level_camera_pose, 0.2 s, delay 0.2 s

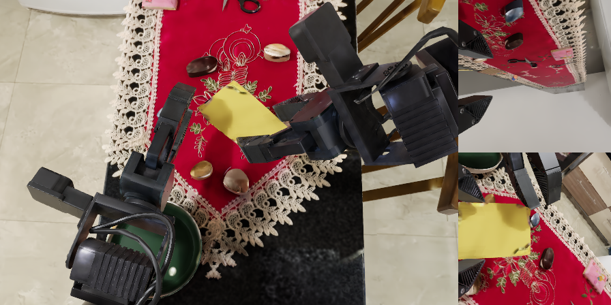R 18 621 252, -57 78 25, 66 26 70, 74. L -89 604 288, 28 21 94, 20 -97 16, 51. Camera 720, -4 94 33, 100 4 0
R504655313443578525566526570074 L478651322528521594520403516051

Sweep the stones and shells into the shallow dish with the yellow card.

R504655313444578526567525570063 L489656319529522593518403518050
